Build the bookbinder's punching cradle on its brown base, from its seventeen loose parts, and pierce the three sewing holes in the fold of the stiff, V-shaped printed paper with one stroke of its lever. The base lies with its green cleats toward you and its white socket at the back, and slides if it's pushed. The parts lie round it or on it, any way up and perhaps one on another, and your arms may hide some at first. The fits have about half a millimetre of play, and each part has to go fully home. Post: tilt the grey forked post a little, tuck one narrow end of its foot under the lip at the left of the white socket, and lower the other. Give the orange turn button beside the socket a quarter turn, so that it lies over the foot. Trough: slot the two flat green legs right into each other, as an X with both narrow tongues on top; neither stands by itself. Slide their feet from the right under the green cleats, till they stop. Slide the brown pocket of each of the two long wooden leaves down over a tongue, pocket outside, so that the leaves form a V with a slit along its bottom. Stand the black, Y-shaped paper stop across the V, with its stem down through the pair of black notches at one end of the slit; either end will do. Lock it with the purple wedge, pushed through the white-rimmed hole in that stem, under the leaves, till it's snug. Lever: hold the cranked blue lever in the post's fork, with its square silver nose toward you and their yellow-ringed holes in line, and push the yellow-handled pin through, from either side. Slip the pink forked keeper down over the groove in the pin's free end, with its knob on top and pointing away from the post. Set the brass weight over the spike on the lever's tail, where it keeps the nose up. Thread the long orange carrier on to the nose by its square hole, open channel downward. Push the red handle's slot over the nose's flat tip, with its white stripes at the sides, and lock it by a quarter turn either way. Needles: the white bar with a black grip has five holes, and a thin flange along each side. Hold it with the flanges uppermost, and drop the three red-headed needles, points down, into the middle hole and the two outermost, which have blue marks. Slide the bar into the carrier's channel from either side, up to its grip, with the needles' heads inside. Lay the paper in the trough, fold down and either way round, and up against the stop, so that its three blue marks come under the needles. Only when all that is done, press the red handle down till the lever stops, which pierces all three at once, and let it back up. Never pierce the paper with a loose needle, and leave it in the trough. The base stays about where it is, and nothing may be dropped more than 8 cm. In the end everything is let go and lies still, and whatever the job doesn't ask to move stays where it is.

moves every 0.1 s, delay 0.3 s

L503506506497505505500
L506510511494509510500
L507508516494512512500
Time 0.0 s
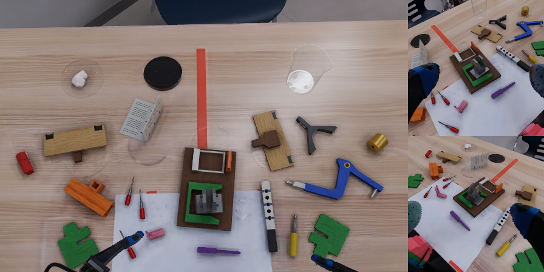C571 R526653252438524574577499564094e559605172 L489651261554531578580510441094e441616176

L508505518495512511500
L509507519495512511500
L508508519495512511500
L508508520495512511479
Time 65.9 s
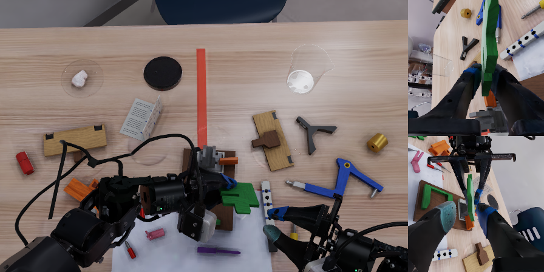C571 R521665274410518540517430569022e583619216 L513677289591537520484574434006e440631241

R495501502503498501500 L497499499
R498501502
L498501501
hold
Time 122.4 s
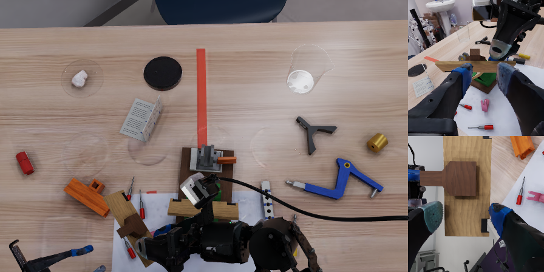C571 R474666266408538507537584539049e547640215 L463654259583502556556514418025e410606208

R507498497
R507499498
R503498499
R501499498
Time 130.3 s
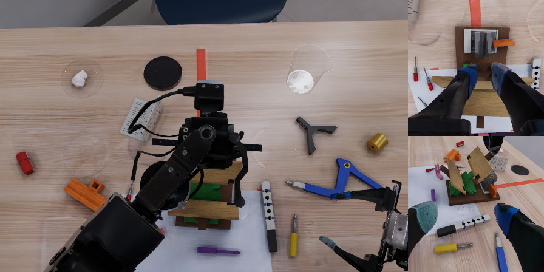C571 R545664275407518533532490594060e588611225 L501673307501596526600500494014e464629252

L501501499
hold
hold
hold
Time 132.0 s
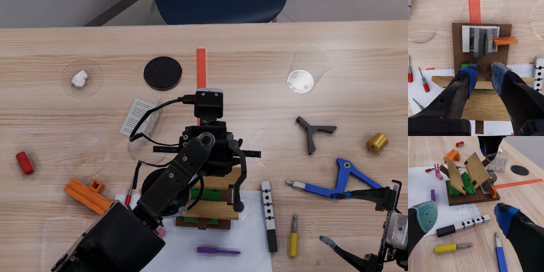C571 R545664275408518533532490594060e588611225 L502678305502597526600499495014e464631250

hold
hold
L499503498
L498505496
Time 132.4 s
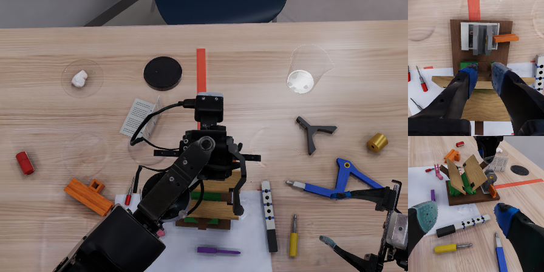C571 R545664275408518533532490594060e588611225 L502679304502597526600499495014e464631249

L498506495500501500490
L498506494
L498506494
L498507494
L499506494
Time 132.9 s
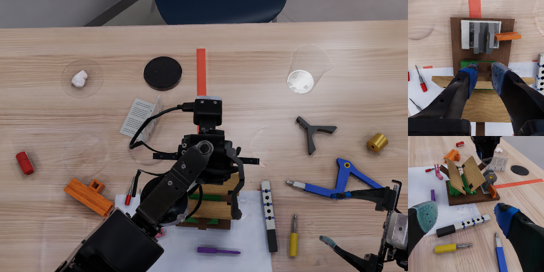C571 R545664275408518533532490594060e588611225 L501680303502597526600499494014e463632248

L499505495
L499502498
hold
hold
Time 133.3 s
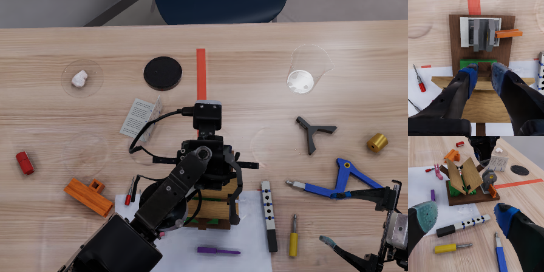C571 R545664275408518533532490594060e588611225 L501681302503596526600499494014e463633247

L499501499499500501514
L499500500499500501508
L500500500500500500505
hold
hold
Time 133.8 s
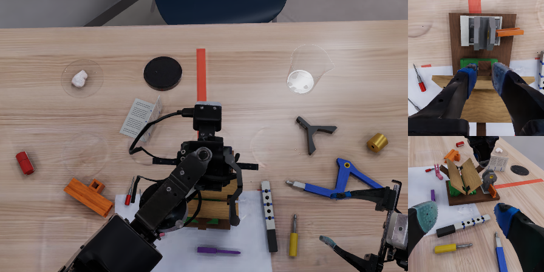C571 R545664275408518533532490594060e588611225 L501682301502597525600499494023e463633247

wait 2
R501506507498507499500 L499487497
R503513514496515498500 L498474494
R502518514494517498500 L490476493507505497500
R500518513494517500500 L482483494514510494500
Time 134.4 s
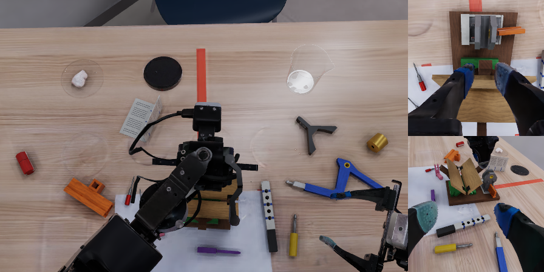C571 R545665277409519537536490593060e588611225 L501681300503597524600499494021e461633246

R499517515494517500500 L474495487514511494500
R499517514494517500500 L472501484512511494500e465512456
R499516515495517500482 L471502485513511494500e466507454
R498517514494517500482 L473502483512510494500
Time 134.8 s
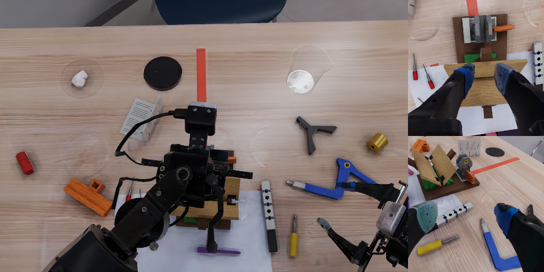C571 R548672284422526557558495581060e587613223 L497672298513592538598494481021e452635240

R498517515494517500473 L472503481512511495500
R499516515494517500483 L471502484513511495500
R499516515495518500491 L470503483512511495500
R499516515495518500500 L470504483512511495500
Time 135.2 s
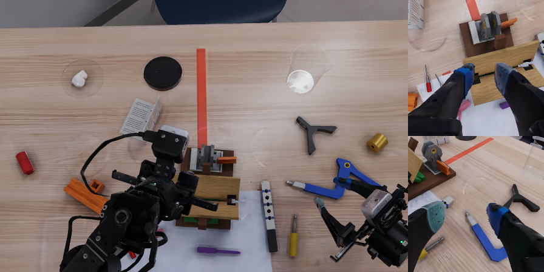C571 R549677290438531572575498566040e585617222 L490670294528581551593490465021e440636227

R498517515494517500500 L470505483512511496500
R499516516494517500500 L469506483511511496500
R500515517495518500500 L469506483510511496500
R501514518496518500500 L470505484511510496500
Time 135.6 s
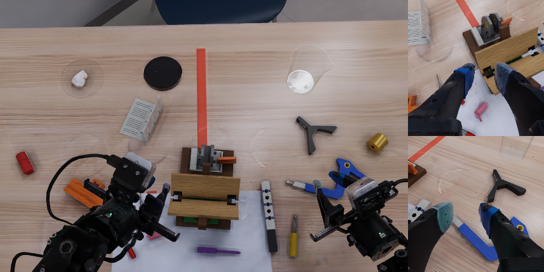C571 R551685297461539584591500542027e580622221 L481668289548563562583491445021e426628213

R502516517495518500500 L471504485512511496500
R502517517495518500500 L472505485512511496500
R500516520496514500500 L471504486512511496500
R499515520497509500500 L473503487512511496500
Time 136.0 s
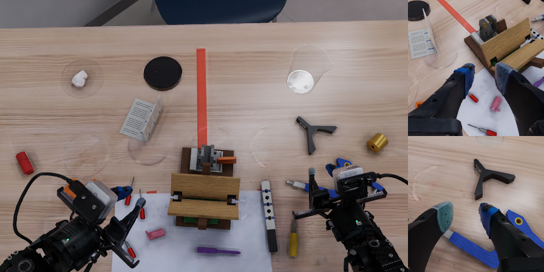C571 R552691303481545587598500521027e574627223 L473667284561547563574494433021e419621208

R500509513498505500500 L481503493506506498500
R500504505 L484503494505505498500
R499502500 L486498494509507496500
R498501500 L484501494508506497500
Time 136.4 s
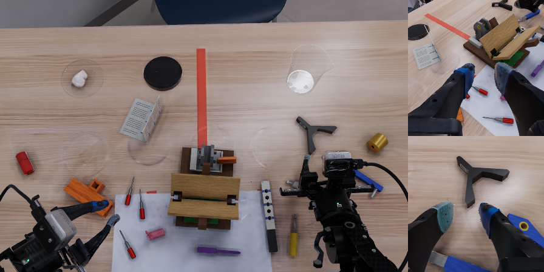C571 R553696311496549587600500504027e567632228 L464667278574532560562502422021e416617207

R497501500 L490501499504503498500e497498511
R497501500 L493500499504503498500e497498511
R498501500 L492498498505504499500
L490499499505504499500
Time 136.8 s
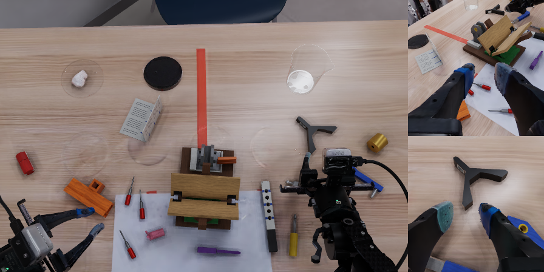C571 R553697311497549587600499503027e566633229 L459667275580522556556507417021e416617210

L491500499505504499500
L492500499505503499500
L494499499504503498500
L496500499503502498500
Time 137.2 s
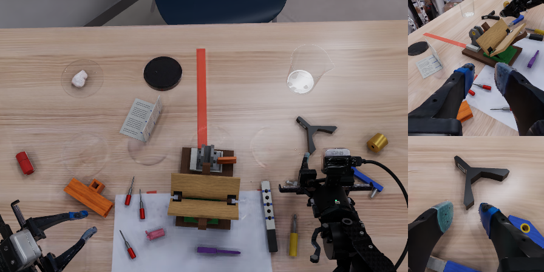C571 R553697311497550587600500503027e566633229 L456666274584517552551511415021e415617213

L498501501
Le499498504
Le498497504
hold
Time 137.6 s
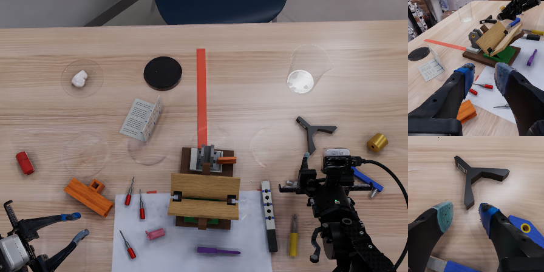C571 R553697311497550587600500503027e566633229 L454666273586512550549514414021e416618215

L499499501
hold
hold
hold
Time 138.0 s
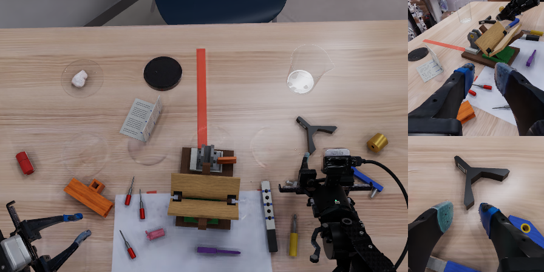C571 R553697311498550587600500503027e566633229 L454666273586512550548513413021e416618216

hold
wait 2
R499503507
R499506513501500500500
R499506515
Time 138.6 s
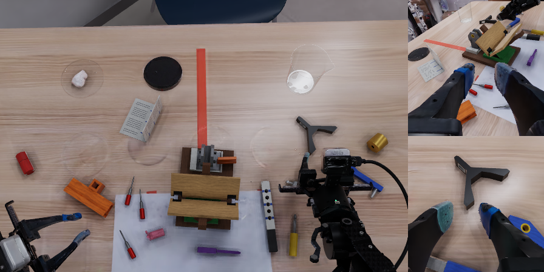C571 R553697311498550587600500503027e565633230 L454666273586512550548514414021e416618216

R501504509
R501503507
R499503507
R498503507
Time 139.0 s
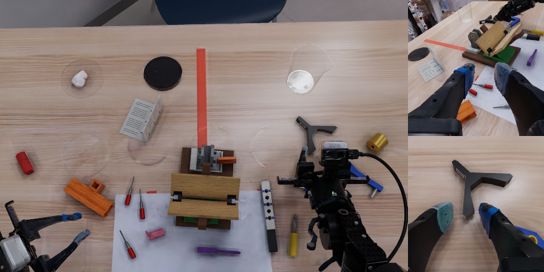C571 R553699315498549587600501502027e561634234 L454666273586512550548514414021e416618216

R499503506
R500502504
R500502505
R499503506
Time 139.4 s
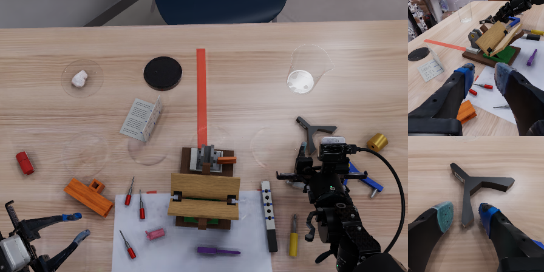C571 R553701318498550587600500502027e558634237 L454666273586512550548514414021e416618216

R499502505
hold
hold
R499500500501499500473
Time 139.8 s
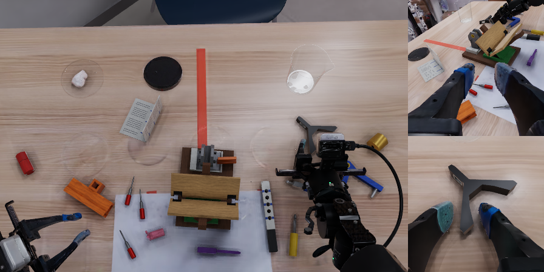C571 R553702320498550587600500502027e556634240 L454666273586512550548514414021e416618216

R498499500501499500473
R499500500501500500486
R500500500501500500491
R500500499500500500491
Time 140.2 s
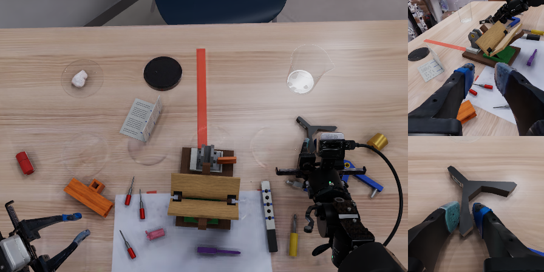C571 R553702320498549587600500502009e555634241 L454666273586512550548514414021e416618216

R500500500500500500491
hold
R502501499
hold
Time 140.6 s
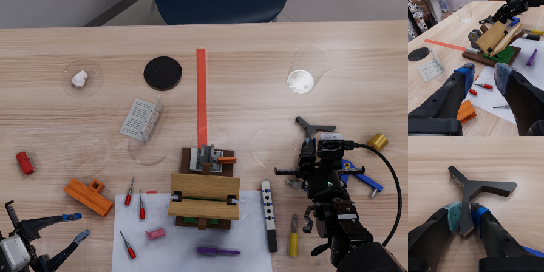C571 R552702320498548588600501502009e555634241 L454666273586512550548514414021e416618216

hold
R501488498 L514500504500499505500
R501476497500499499491 L528499507499498510500
R494475495502493499491 L537495506499498510500
R486481493504488499491 L538497503499499510500
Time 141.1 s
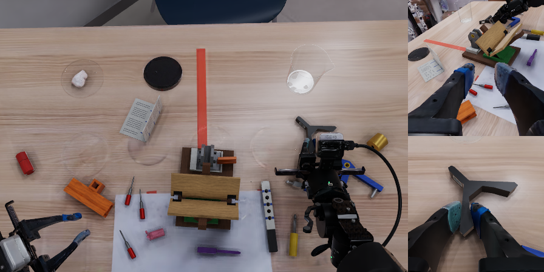C571 R552701320498549587600500502009e556634240 L455667274585514551549515414021e416618215

R484488491503487499491 L536497503499499509500
R485492489503487499491 L537496505500498508500
R485492490503487498491 L538495507500498509500
R486493490503487498491 L540494507500498508500
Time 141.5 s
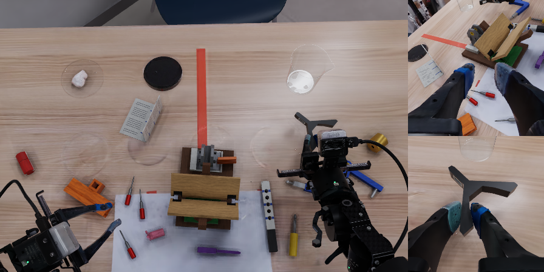C571 R549693318488546588599497514009e565632234 L469667277579530553548522415021e415616213

R486493490504487498491 L540494508500498508500
R486493490504487498491 L542494508500499508500
R486494489503487498491 L541493507500499507500
R485492490503486498491 L541492509501498508500
